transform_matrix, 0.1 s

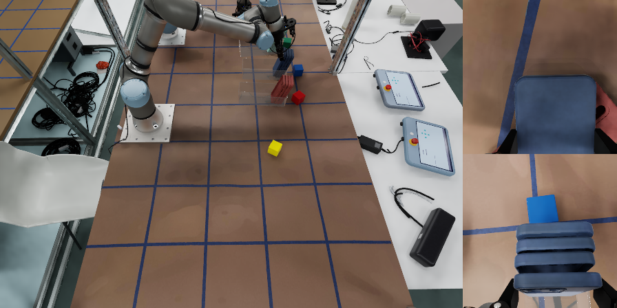R 699 -22 134, 35 -2 -94, -6 -100 -1, 73. L 502 405 22, 0 0 -100, -97 -25 0, 73. Camera 431 -1136 1006, -1 50 -87, 100 -1 -1
right matrix: 0.935 -0.061 0.349 0.699 -0.059 -0.998 -0.016 -0.022 0.349 -0.006 -0.937 0.134; gripper: 0.073
left matrix: 0.247 -0.969 0.000 0.502 -0.969 -0.247 -0.004 0.405 0.004 0.001 -1.000 0.022; gripper: 0.073

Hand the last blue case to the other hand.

right matrix: 0.935 -0.064 0.347 0.691 -0.062 -0.998 -0.017 -0.022 0.348 -0.006 -0.938 0.146; gripper: 0.088
left matrix: 0.249 -0.969 -0.001 0.501 -0.969 -0.249 -0.006 0.405 0.005 0.002 -1.000 0.037; gripper: 0.050
